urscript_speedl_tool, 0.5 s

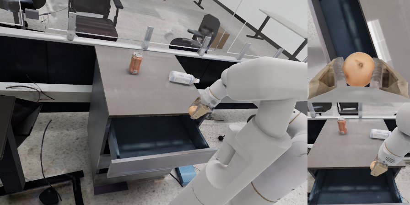R 402 635 737, -32 95 1, 0 -1 100, 50. Camera 700, 19 64 75, 96 -29 0

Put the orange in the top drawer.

speedl(in_tool([-0.011, -0.042, 0.033, 0.04, -0.04, -0.09]), a=5)
rq_move(245)
